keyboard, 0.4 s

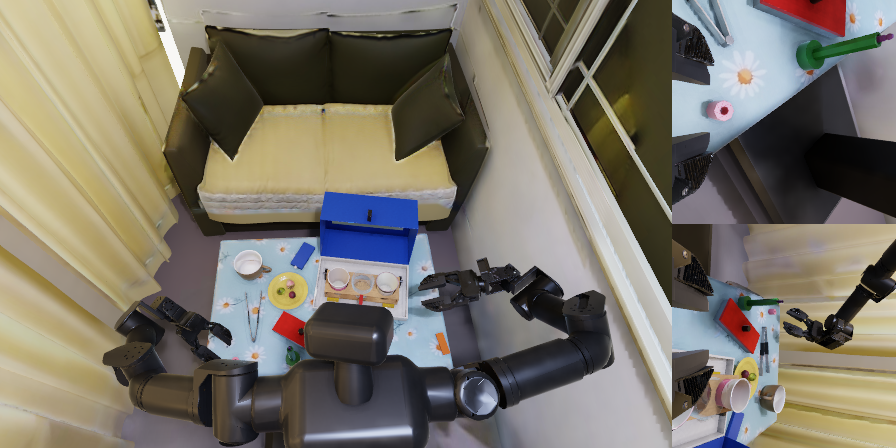R 271 1140 486, -94 32 -8, -9 -1 100, 36. L -357 1326 372, 63 69 -35, -47 -1 -88, 44. Camera 1392, 1 84 55, 100 -1 0

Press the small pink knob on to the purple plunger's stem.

L> a5 f3 s1 i1 j1
